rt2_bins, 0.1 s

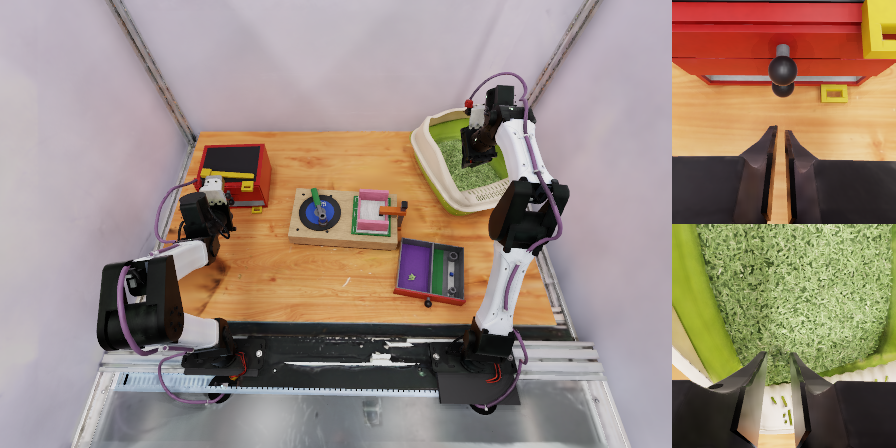R 520 -356 128, 46 3 -89, 13 -99 3, 18. L 372 349 71, 86 4 -50, 4 -100 0, 7. Camera -115 11 854, 50 2 -86, 2 -100 -2

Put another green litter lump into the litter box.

0 131 127 115 129 127 124 255 128 128 128 128 128 128 234
